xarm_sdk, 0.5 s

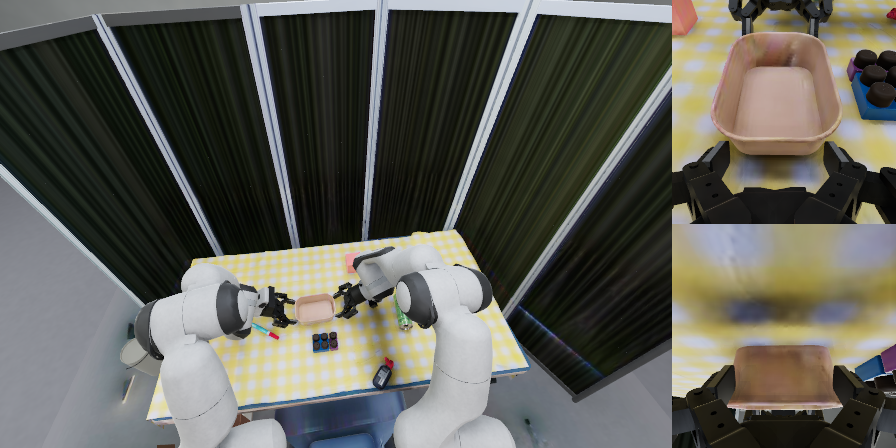R 507 -12 37, -6 79 -61, -100 -8 0, 80. L 493 164 38, 7 -79 -61, -100 -9 0, 80. Camera -71 -7 1138, 70 -2 -72, -7 -100 -3
right.set_servo_cartesian([506.9, -11.9, 37.0, -180.0, 52.2, -85.3])
right.set_gripper_position(801)
left.set_servo_cartesian([493.5, 163.5, 38.4, -179.9, -52.3, -85.2])
left.set_gripper_position(797)

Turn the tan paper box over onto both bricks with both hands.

right.set_servo_cartesian([507.5, -7.7, 92.9, -184.4, 52.6, -88.9])
right.set_gripper_position(800)
left.set_servo_cartesian([492.4, 158.3, 93.2, -184.4, -52.5, -81.6])
left.set_gripper_position(796)
